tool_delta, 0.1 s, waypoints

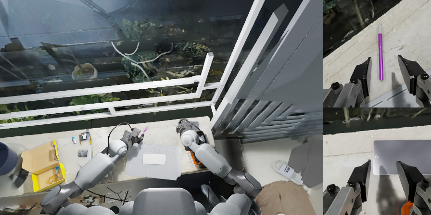R 144 1307 520, -3 84 54, 100 1 4, 37. L -125 1302 467, 31 78 55, 86 1 -51, 35. Camera 1366, 1 89 45, 100 -1 0

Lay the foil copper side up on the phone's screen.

R506500511499500500499 L504496515500499501498
